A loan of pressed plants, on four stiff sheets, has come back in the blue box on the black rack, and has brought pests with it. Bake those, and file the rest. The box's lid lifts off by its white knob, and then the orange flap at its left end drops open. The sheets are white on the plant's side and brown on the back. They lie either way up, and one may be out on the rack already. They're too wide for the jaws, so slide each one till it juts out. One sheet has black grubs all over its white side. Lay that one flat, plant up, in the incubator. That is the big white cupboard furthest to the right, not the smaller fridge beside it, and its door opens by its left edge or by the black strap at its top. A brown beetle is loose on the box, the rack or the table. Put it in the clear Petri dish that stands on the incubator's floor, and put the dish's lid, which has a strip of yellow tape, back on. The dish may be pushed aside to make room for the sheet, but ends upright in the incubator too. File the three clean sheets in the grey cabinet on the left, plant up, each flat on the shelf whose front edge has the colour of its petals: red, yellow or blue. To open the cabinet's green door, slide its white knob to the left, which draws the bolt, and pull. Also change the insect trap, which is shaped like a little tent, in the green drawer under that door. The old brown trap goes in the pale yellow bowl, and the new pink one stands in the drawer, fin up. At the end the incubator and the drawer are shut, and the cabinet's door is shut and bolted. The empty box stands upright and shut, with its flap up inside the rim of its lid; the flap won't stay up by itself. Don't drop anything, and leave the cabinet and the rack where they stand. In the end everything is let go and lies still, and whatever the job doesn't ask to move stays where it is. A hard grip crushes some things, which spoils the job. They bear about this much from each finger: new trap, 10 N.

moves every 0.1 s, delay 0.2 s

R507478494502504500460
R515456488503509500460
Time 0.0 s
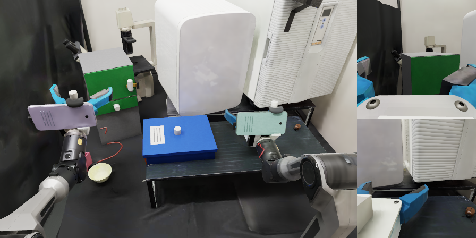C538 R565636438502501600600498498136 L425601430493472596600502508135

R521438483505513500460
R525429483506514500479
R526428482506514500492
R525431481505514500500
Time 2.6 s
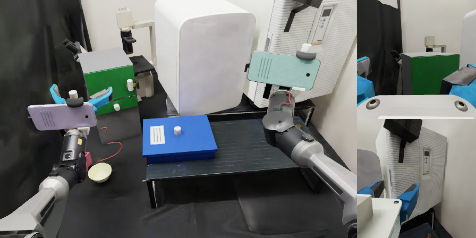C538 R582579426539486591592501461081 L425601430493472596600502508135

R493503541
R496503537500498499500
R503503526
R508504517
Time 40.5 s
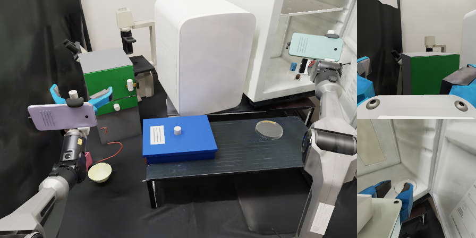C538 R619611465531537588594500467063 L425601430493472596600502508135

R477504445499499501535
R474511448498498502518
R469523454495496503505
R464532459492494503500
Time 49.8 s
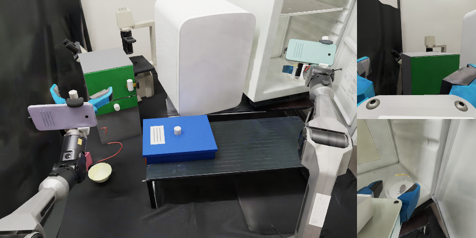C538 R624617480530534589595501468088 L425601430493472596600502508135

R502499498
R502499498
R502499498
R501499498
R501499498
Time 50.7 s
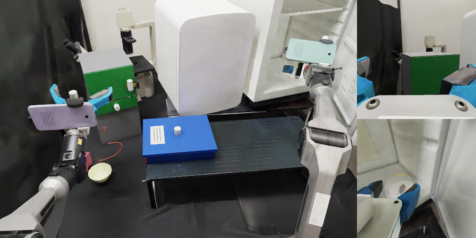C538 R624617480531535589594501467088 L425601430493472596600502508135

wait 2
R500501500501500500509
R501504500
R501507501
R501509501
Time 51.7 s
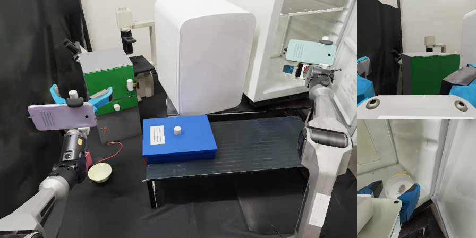C538 R624617480531533589594501467088 L425601430493472596600502508135

R501503504
R502502506
R502503505
R501503503
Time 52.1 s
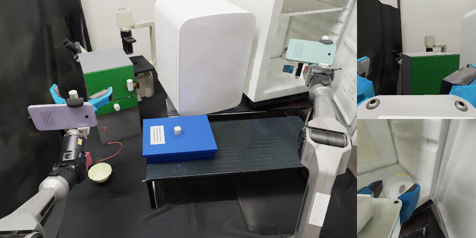C538 R625617481531534589594501467088 L425601430493472596600502508135

R501506502
R501508502
R501510502
R501511503
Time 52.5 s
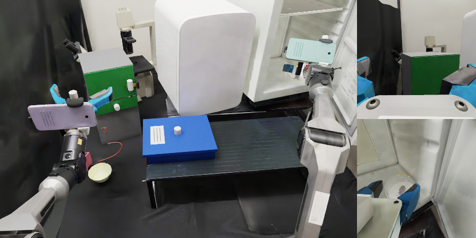C538 R625617482531534589594501467088 L425601430493472596600502508135

R501511503
R501511502
R501511502
R501511502
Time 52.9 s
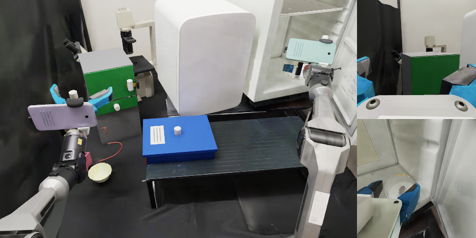C538 R625617482531533589594501467088 L425601430493472596600502508135

R501511502
R501511502
R501511501
R500511500
R500510500
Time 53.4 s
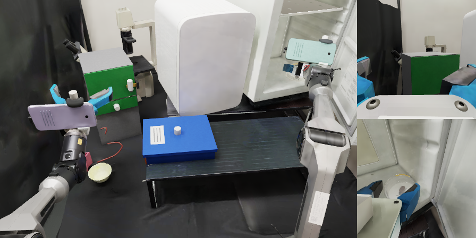C538 R625617482531532589594501467088 L425601430493472596600502508135

R500509499
R500508499
R500507499
R500506499
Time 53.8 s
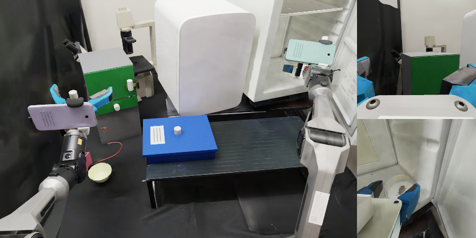C538 R625618482531532589594501467088 L425601430493472596600502508135

R500505499
R500505499
R500504499
R500504499
R500504499
R500504499
R499504499
R500504499
R500503500
R500503500
R500503499
R499503500
R500503500499500500514
R500503500499500500513
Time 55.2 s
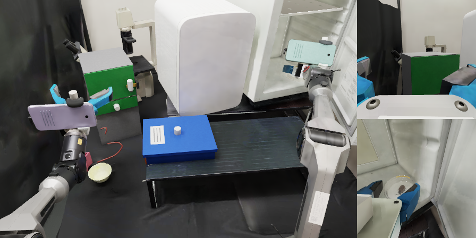C538 R625618482531533589594501467088 L425601430493472596600502508135

R500495501502500499506
R499488502503499498500
R499488502503499498500
R499489502503500498500
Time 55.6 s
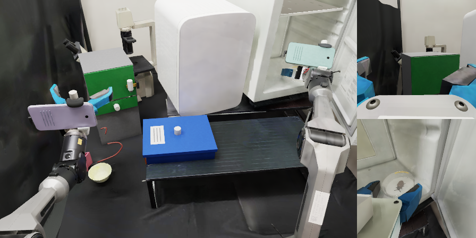C538 R626622482531536588594501467100 L425601430493472596600502508135

R499490502
R499490502
R499480501
R499471500
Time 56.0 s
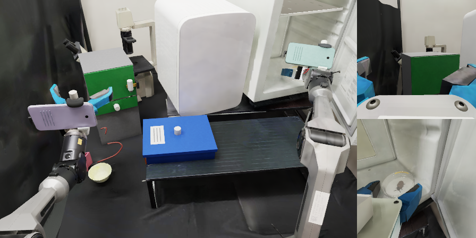C538 R626622482531536588594501467100 L425601430493472596600502508135

R498465495
R496461491503500500500
R491466475503500500500
R486470460504500500500
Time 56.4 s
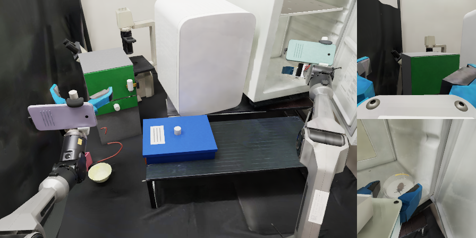C538 R626619481531537588594499467100 L425601430493472596600502508135

R483471450505500500500
R482470450506500499500
R482470450507500499500
R483471449506500500500
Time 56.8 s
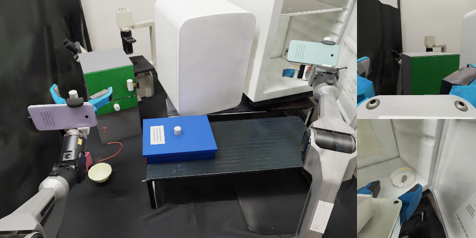C538 R620616466530540587595499468100 L425601430493472596600502508135

R483472449506500500500
R484473449506501500500
R491476466506501500500
R497478484506501500500
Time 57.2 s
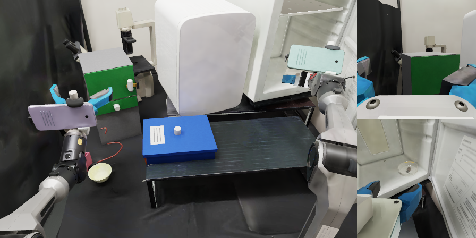C538 R613613448529539587595499468100 L425601430493472596600502508135

R501481497505501499500
R502483500505501500500
R502483500505501500500
R502483500505501500500
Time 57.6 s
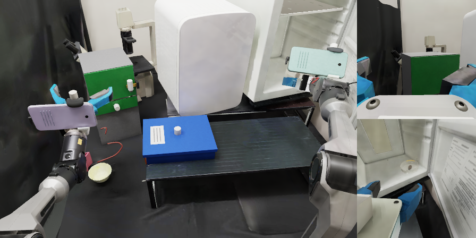C538 R612612444530538588595499468100 L425601430493472596600502508135

R502485500504501500500
R502489499503501500500
R501493500
R501495500
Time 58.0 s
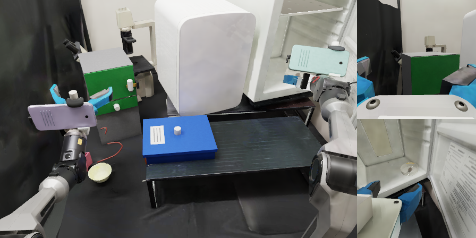C538 R612609444530535589595500468100 L425601430493472596600502508135

R501497500
hold
hold
hold
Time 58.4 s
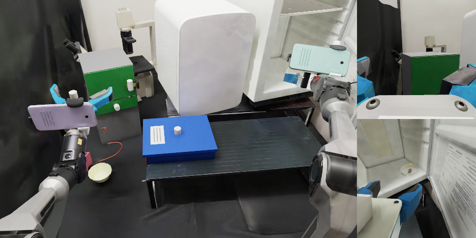C538 R612608444530535589594501467100 L425601430493472596600502508135

hold
hold
hold
hold
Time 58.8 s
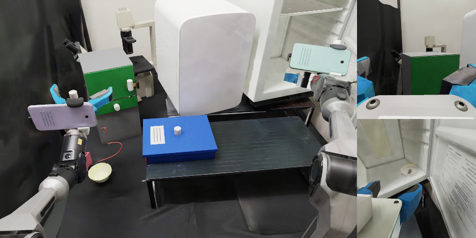C538 R612607444531534589594501467100 L425601430493472596600502508135

R505509516500500500460
R510517532500500500460
R514525544500500500460
R515532549499500500460
R513529543499500500467
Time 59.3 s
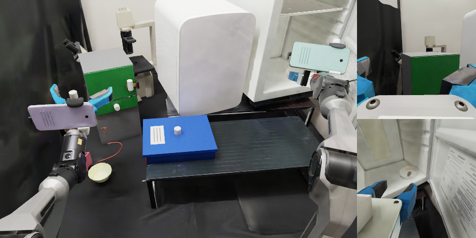C538 R615610452531533589594501467053 L425601430493472596600502508135

R510523537499499500484
R507517530
R506515525
R503511516
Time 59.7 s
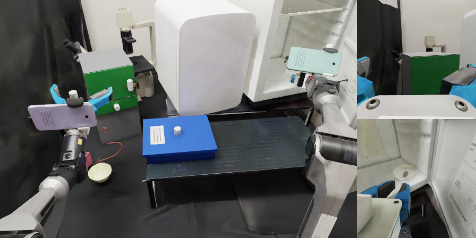C538 R620618464531534589594500467021 L425601430493472596600502508135

R501508508
R500506504
R499504503
R499504503
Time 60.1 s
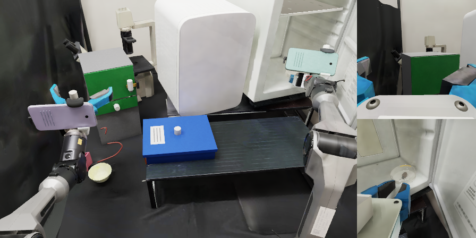C538 R621620468531534589595499468021 L425601430493472596600502508135

R499505502
R499505502
R499504501
R499503501
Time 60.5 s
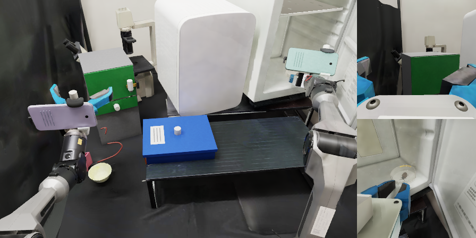C538 R621620468531534589595500467021 L425601430493472596600502508135

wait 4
R500500503
R501500505
R502500508
R502500508
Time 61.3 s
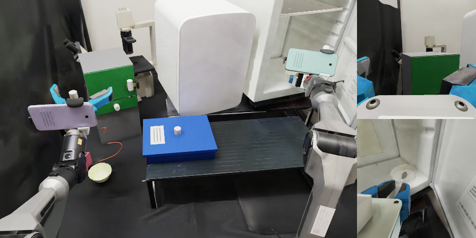C538 R621621469531534589595500467021 L425601430493472596600502508135

R502500508
R502501507
R502502507
R502502506
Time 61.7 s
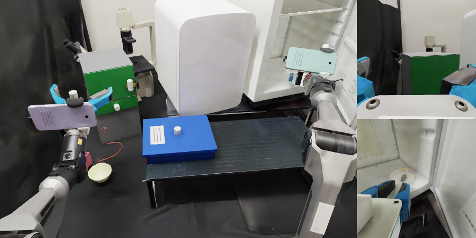C538 R622621472530533589595501468021 L425601430493472596600502508135

R501503504
R500503501
R500503499
R500502499
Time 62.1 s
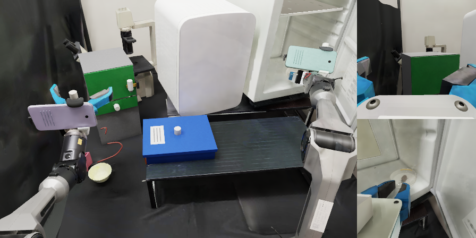C538 R623621474530533589595501468021 L425601430493472596600502508135

R499502499
R499502499
R499502499
hold
